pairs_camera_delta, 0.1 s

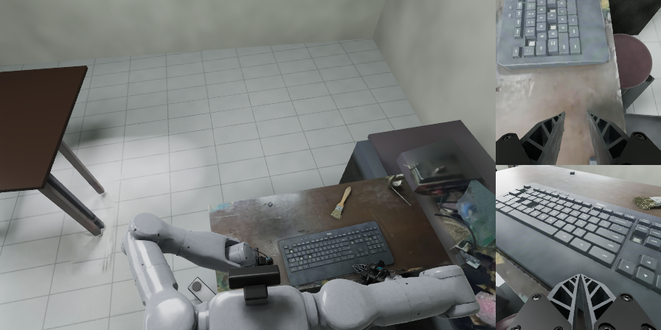R 441 422 1208, -53 -11 84, 72 -58 38, 0. L 70 428 1172, 45 46 77, 14 81 -57, 24. Camera 1266, -3 -57 -82

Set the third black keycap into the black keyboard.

L: position x=-47 y=+29 z=-6 rotation rx=+0.0 ry=+0.6 rz=+0.7 grip=+1
